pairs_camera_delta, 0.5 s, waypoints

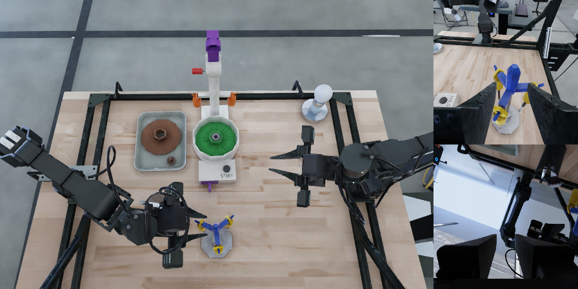R 140 48 755, -94 -6 33, -9 99 -8, 23. L -35 194 740, 88 16 44, 4 91 -41, 37. Camera 1020, -1 -42 -91

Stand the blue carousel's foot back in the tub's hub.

R: position x=+0 y=+0 z=+0 grip=+1 | L: position x=+9 y=+1 z=-10 rotation rx=-0.3 ry=-0.7 rz=-5.9 grip=+1
